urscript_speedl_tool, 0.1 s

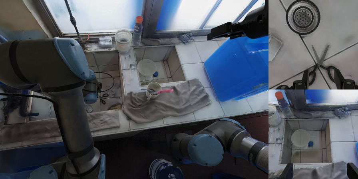R 333 312 351, -8 86 51, 99 1 14, 87. L -219 957 358, -1 100 0, 33 0 94, 46. Camera 740, 7 92 39, 100 -8 0

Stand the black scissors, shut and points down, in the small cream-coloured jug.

speedl(in_tool([0.000, 0.000, 0.000, 0.00, 0.00, 0.00]), a=5) # right
rq_move(1) # right
speedl(in_tool([0.030, 0.008, 0.073, 0.00, 0.00, 0.00]), a=5) # left
rq_move(121) # left
